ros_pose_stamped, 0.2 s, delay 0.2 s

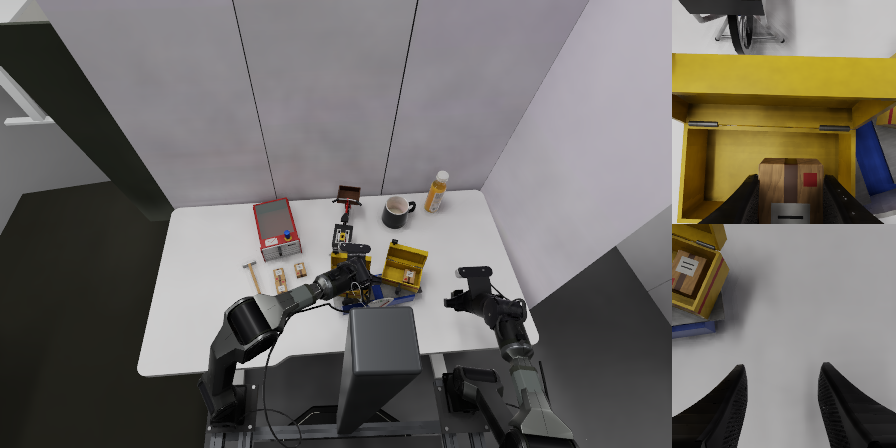R 212 -325 177, 52 2 -86, 3 -100 0, 40. L 288 -37 146, 36 -6 -93, -16 -99 0, 34. Camera -127 34 1072, 55 -3 -84, -5 -100 0
right_pose: {position: {x: 0.2124, y: -0.3247, z: 0.1766}, orientation: {x: -0.963, y: -0.013, z: -0.269, w: 0.006}}
right_gripper: {position: 0.0403}
left_pose: {position: {x: 0.2876, y: -0.0372, z: 0.1455}, orientation: {x: 0.980, y: -0.080, z: 0.183, w: 0.014}}
left_gripper: {position: 0.0338}

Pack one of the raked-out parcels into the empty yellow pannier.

right_pose: {position: {x: 0.2121, y: -0.3246, z: 0.1764}, orientation: {x: -0.963, y: -0.013, z: -0.268, w: 0.006}}
right_gripper: {position: 0.0395}
left_pose: {position: {x: 0.2949, y: -0.0490, z: 0.1467}, orientation: {x: 0.980, y: -0.086, z: 0.180, w: 0.018}}
left_gripper: {position: 0.0298}
